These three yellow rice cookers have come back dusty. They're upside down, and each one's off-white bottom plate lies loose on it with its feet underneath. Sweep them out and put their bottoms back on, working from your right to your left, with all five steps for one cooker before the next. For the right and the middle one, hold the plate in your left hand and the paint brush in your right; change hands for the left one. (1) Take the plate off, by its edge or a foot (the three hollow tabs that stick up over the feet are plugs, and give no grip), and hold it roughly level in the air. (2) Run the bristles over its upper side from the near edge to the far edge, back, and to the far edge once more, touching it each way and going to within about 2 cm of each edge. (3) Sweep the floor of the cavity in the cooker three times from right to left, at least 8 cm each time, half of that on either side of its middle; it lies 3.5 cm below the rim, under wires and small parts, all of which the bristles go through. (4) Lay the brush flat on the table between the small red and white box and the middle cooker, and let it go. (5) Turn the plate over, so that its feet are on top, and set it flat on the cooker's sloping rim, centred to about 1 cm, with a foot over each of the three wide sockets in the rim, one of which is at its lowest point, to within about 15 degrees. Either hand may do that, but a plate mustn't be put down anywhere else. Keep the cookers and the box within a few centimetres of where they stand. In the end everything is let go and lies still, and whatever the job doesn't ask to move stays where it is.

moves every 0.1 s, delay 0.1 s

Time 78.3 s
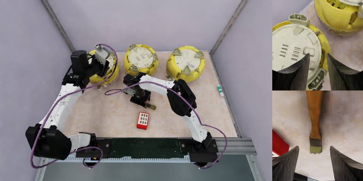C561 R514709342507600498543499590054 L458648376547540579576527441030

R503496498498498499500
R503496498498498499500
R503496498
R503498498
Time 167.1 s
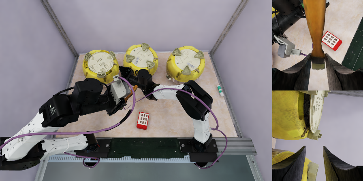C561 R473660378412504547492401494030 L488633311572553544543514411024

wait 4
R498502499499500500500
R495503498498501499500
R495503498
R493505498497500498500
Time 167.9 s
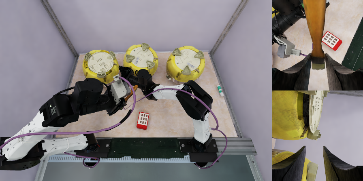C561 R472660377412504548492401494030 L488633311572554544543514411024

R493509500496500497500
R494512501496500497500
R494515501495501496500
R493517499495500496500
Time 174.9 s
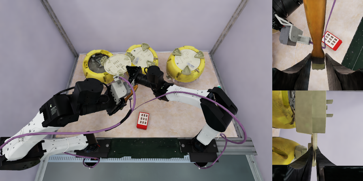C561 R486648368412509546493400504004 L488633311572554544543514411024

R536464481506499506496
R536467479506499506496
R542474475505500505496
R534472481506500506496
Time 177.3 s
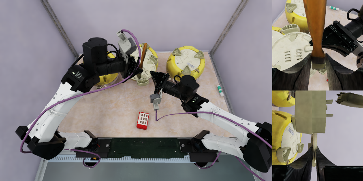C561 R516638352413502550499400501004 L507614342588527540542499409024

R500502500 L504495508502502496490
R500502501 L504497509502502497490
R500502501 L504499507501502497490
R500502500 L503501505
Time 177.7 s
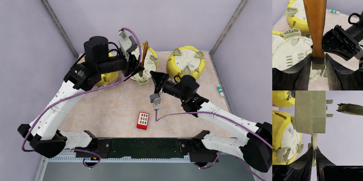C561 R516638352413502550499400501004 L508613344589524540541500409024

R500502501 L501501503
R500502500 L499501502
R500502500 L499501502
R500502500 L499502501
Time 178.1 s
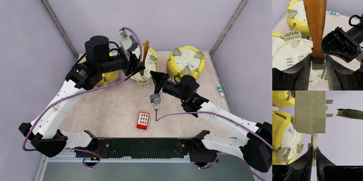C561 R516638352413502550499400501004 L509613345589523539540500408024

R500502500 L499502501
hold
R500502500
hold
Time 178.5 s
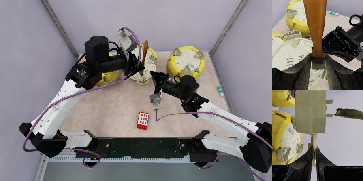C561 R516638352413502550499400501004 L509613346590523538540499408024

hold
R500502500
hold
hold
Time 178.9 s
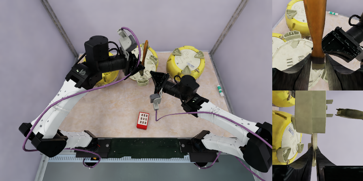C561 R516638352413502550498400502004 L509613345590522538539499408024

hold
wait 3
L497507499503499496490
L493515497505499491490
L490519494508499487490
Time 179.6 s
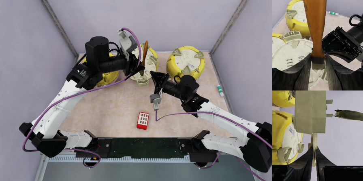C561 R516638352413503550498400502004 L509617346590523538540498408024

L488505492512500482490
R500492501503500502496 L492490493512501485490
R499488501504500503496 L497486496508501490490
R499488501504500503496 L501486498505501494490
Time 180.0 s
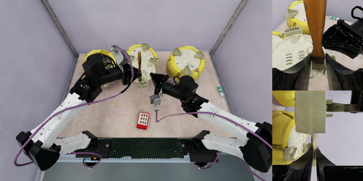C561 R516641351413506550496400505004 L505624344591509541541499409024

R500490501503500502496 L501489498503501497490
R499495501 L500493498
R500497501 L500495497
R500497501 L502507508499500500490
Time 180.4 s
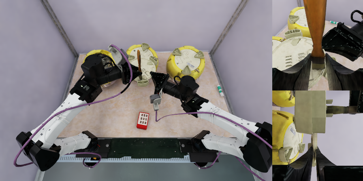C561 R516639352413503550498400502004 L505622345591505540540501408024

R500498501 L503518518497500501490
R500498501 L504523523497500502490
L503518533498500502490
R499496499 L502511539499500502490
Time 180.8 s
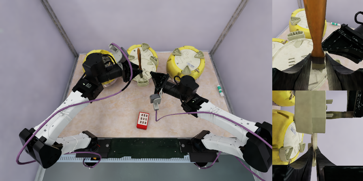C561 R517640352414504550497400503004 L506622349592503540540501408024

R499493498 L501502545500500501490
R498490498503499502496 L500499548
R498490498503499502496 L500499547
R498491498503499502496 L500500545
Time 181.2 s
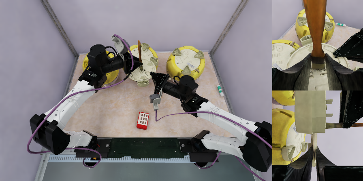C561 R517641352414505551497400504004 L506624362591504540540499409024

R499492498 L500502546
R500494499 L500504546
R500495499 L500505534
R500496499 L500505522
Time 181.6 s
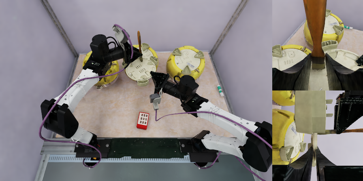C561 R517640352414504551498400503004 L506623377592502540540500408024

R500496499 L500506511
R500496499 L502503493500499503490
R501497500 L502502477
R500497499 L502506463498499503490
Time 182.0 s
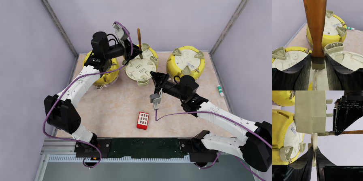C561 R517639352414503550498400503004 L506623379592502540540501408024

R501497500 L500509452496499504490
R502497501 L501512449494500504490
R502499502 L500515451493499504490
R502501502 L499519453492498505490
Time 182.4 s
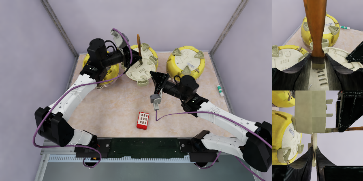C561 R516638352413502549498400501004 L506621366592501539539503408024

R501502501 L499521453491498505490
R501502501 L500521453491498505490
R501502501 L499521453491498505490
R501503502 L499521467491498505490
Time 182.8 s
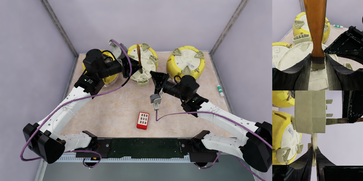C561 R516638352413502549498400500004 L506621351592501539539503408024

R501503501 L499522480491498505490
R501504501 L499522492491497505490
R500505500 L501518511493497504490
R500504500 L502513525496498503490
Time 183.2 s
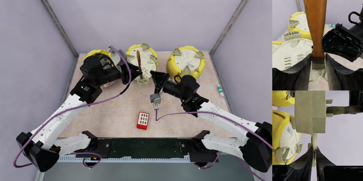C561 R517637352413501550499400500004 L506620344592501539539503408024

R500504500 L502512526496499503490
R499503499 L502511536496499503490
R498502498 L500510540497499503490
R498500497 L499509544498499503490
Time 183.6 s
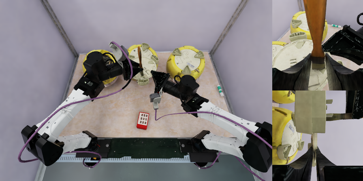C561 R517639353415503552498400501004 L507621351592502539539502408024

R498500497 L499510547498499503490
R498499497 L500509546
R498498498 L500509546
R498499498 L500509547
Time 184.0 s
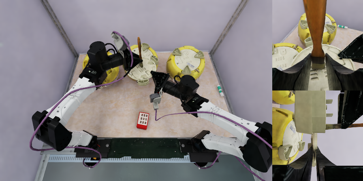C561 R517639353414503552498400502004 L507622366592502540540501408024

R499499499 L499509548
L499509535
L499510522497500504490
L499511510494500505490
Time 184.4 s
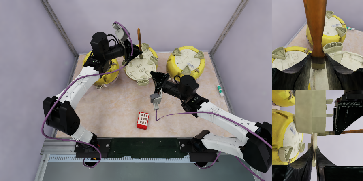C561 R517639352414503550499400503004 L507622379592502540540501408024

L501491501495497504490
L503474496496493503490
R500503500 L501459492497486502490
R501508501497501498496 L498447490498480502490
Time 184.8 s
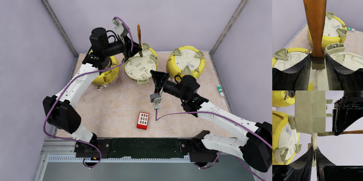C561 R517636352413499550500400498004 L507618380591504542542500409024

R501513502495501497496 L482455491501477501490
R501514502494501497496 L463466495503475499490
R501514502494501497496 L454481499503477499490
R500513501495501497496 L449494503503476499490
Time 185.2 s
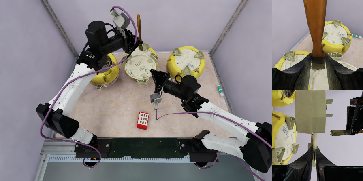C561 R517635352413498550500400497004 L504605377583502556556502417024

R500510501496501498496 L449501507503475499490
R500507501497501499496 L457503506502478499490
R501504501 L456501504504478499490
R501502501 L455500503506477498490
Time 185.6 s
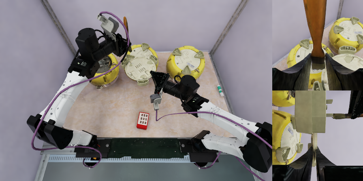C561 R517638352413502550498400500004 L491608378570503571571502430024

L458502501506479499490
L457505501505478499490
L458507501505478499490
L459511500504478500490
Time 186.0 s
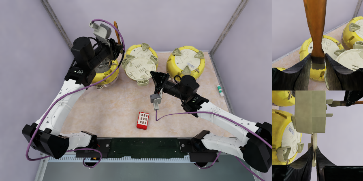C561 R517638352414502550498400501004 L480613377556502583583503444024

L458515499504478500490
L458515499504478500490
L457517498504477500490
L456517496504477501490
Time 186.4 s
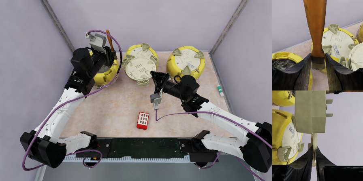C561 R517638352414502550498400502004 L470622377540503591591503459024

L457517495504477501490
L458515494504478501490
L466507496504482501490
L470503496504484501490
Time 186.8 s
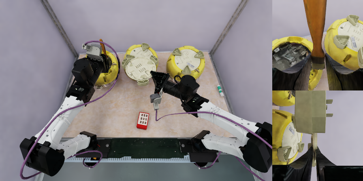C561 R517638352414502550498400502004 L460632375523505597597504476024

L473501496505486501490
L475503494504487501490
L477503495504488501490
L480500496503490501490
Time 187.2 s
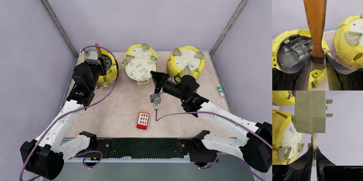C561 R517638352414502550498400502004 L454636373513504599599504487024

L482498497503491501490
L483498496503492501490
L485498496503492501490
L485499496503493501490
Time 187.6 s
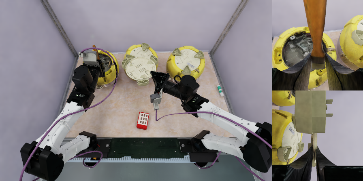C561 R517638352414502550498400502004 L451637373507504600600504493024

L486499497503493501490
L488497497502494501490
L491495498502495501490
L492494498502496501490
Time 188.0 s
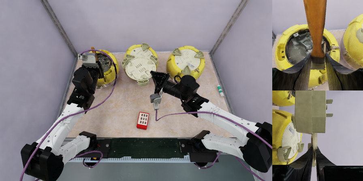C561 R517638352414502550498400501004 L449639372504504600600504496024

L493494498502496501490
L494494498502497501490
L494494498502497501490
L495495499502497501490
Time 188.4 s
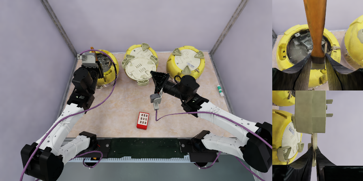C561 R517638352414502550498400501004 L448638372503503600600504497024

L496496500
L498498500
hold
hold
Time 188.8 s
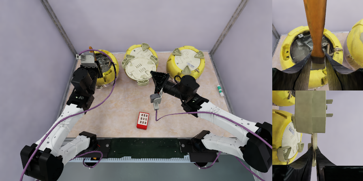C561 R517638352414502550498400501004 L447637371500502600600505500024

hold
hold
hold
L505502513501501500490
L508504525
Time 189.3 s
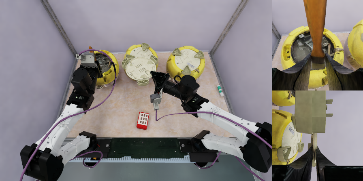C561 R517638352414502550498400501004 L447637372499501600600505500024

L512507539502501501490
L514506546502501502490
L512494539505501501490
L511494534510501502490
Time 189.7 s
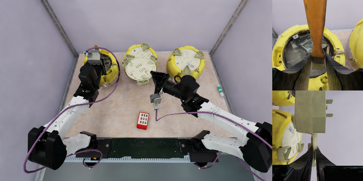C561 R517638352414502550498400501004 L450644382499505600600508500024

L510501530513502504490
L509510529514502505490
L508526523511501505490
L508533515508502504490
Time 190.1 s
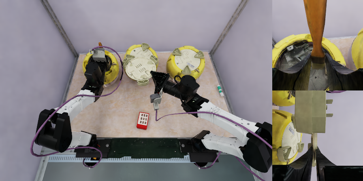C561 R517638352414502550498400501004 L452648391499497600599511501024

L508528510508502503490
L506512506507502501490
L506499503507502500490
L505499501503502500490
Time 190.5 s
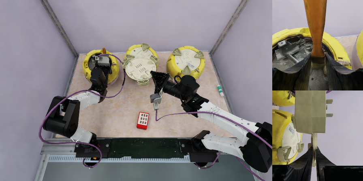C561 R517638352414502550498400501004 L452657394499492600599514502024

L505501500
L505505500
L505507500
L495513502498501500490
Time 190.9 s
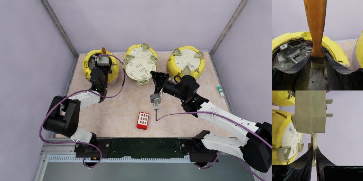C561 R517638352414502550498400501004 L452655394499488599599514502024

L485517504498500499490
L470513502
L457505500498500499490
L454505497495500499490
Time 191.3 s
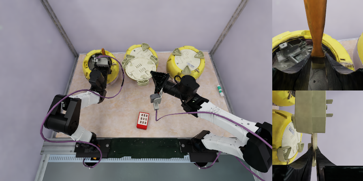C561 R517638352414502550498400501004 L449657395501487599599514501024

L453503497494500499490
L456502497494501498490
L460501498495502498490
L466497500497502498490
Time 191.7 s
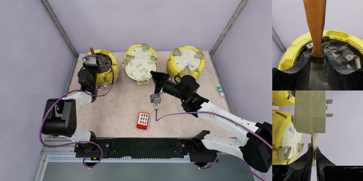C561 R517638352414502550498400501004 L434655395499486599599515503024

L471493501498502498490
L488487501497502498490
L501481500497501498490
L516477498498499499490
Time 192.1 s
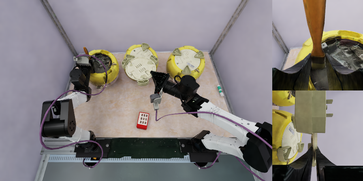C561 R517638352414502550498400501004 L428654395502487599599514500024

L529473496
L529475496
L530482499501497499490
L527488502502495499490
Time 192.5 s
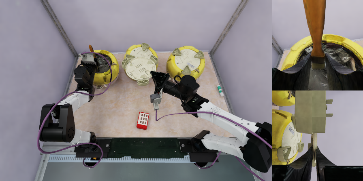C561 R517638352414502550498400501004 L438650394505489599599514496024

L531492504502494499490
L522492505503495499490
L516503505501494499490
L510512504501494500490
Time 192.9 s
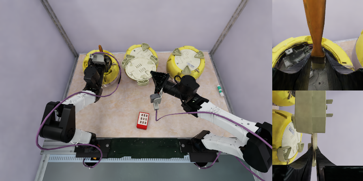C561 R517638352414502550498400501004 L450651394506489599599514496024

L511516502500494500490
L507520502500496500490
L496522503500496500490
L483509502502496498490
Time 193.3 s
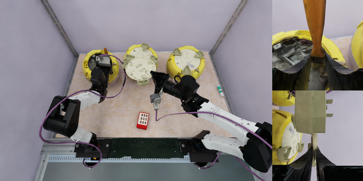C561 R517638352414502550498400501004 L455657394504490599599515497024

L477501500501497498490
L463502498498497498490
L454504498495497499490
L454506497494498499490
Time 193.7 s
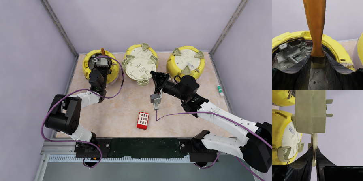C561 R517638352414502550498400501004 L449657395502486599599514500024

L456504497494500499490
L459502498495502499490
L460500498495502498490
L464497499496502498490
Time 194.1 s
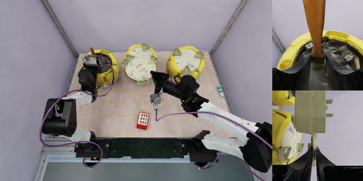C561 R517638352414502550498400501004 L434655395499486599599515503024

L471493501497502498490
L488487501497502498490
L502481500497501498490
L516477497
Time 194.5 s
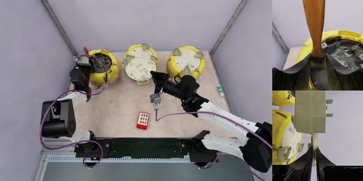C561 R517638352414502550498400501004 L428654395502487599599514500024

L529473496
L530474496
L530482500502497500490
L527490502502495500490
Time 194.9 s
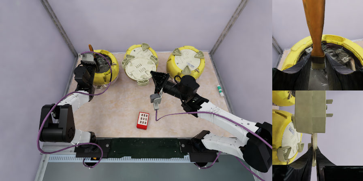C561 R517638352414502550498400501004 L438650394505489599599514497024

L531493504503494499490
L522493505503495499490
L515503505501495499490
L510510503501494500490
